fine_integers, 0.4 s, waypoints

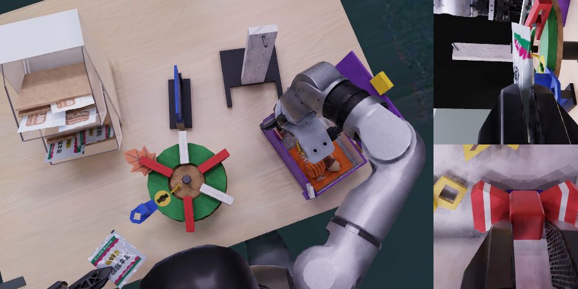R 255 -222 59, 1 2 -100, -25 97 1, 14. L 112 148 146, 27 -96 -6, -7 4 -100, 2. Camera 93 -26 968, 19 -7 -98, -34 -94 0
25503,-22227,5863,-3914,31002,215,1394,11212,14843,14613,-3654,21542,-20480,189

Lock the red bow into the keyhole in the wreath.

24937,-19601,12840,-3935,30974,245,0,11219,14828,14619,-3675,21553,-20478,0
